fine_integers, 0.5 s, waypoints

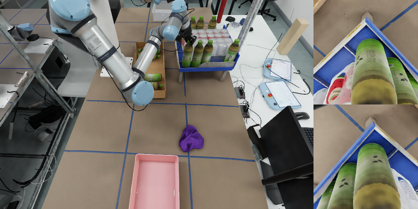R 592 -138 358, 32 32 -89, -70 72 1, 43. L 571 191 359, 34 -29 -89, 65 76 0, 43. Camera 436 -1129 1015, -5 58 -81, 100 5 -3
59187,-13791,35814,-10148,24999,2497,4332,57148,19142,35916,9272,25309,-2255,4324

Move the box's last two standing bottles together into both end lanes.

59428,-13952,35080,-10238,24960,2517,5561,57284,19241,35157,9298,25301,-2168,5584
